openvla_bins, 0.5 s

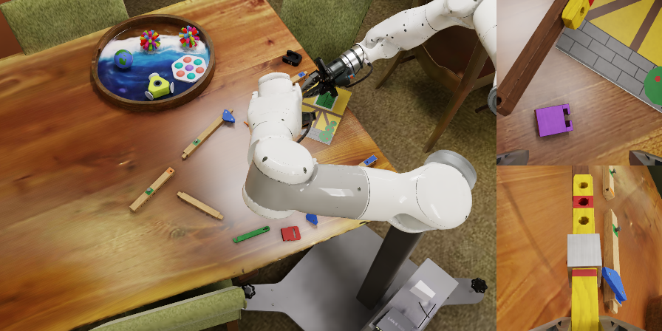R 170 -226 1435, -84 54 5, -46 -67 -58, 12. L 129 -101 1305, 21 15 97, 97 -18 -19, 47. Camera 1204, 0 -51 -86

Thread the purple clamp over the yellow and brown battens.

126 115 127 128 128 128 0 131 133 134 119 108 125 148
